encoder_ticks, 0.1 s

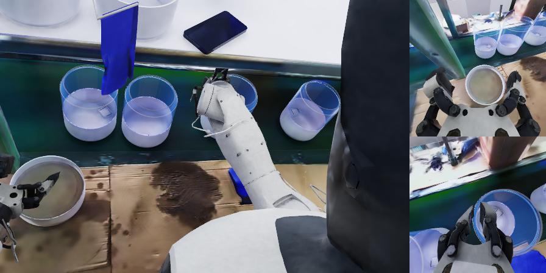R joints -47 -100 71 -66 -97 41 45, 658 -141 193, 82 -29 -50, -34 -94 0, 13. L joints 126 -69 -116 -125 59 -23 -12, 358 353 222, 93 -25 -27, -26 -96 -2, 120. Camera 2 205 879, 52 -31 -80, -17 -95 26
1511,915,2855,1299,941,2513,2556,13,3486,1268,728,630,2714,1787,1912,120

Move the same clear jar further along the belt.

1516,918,2850,1284,930,2513,2579,0,3486,1268,728,630,2714,1787,1912,120
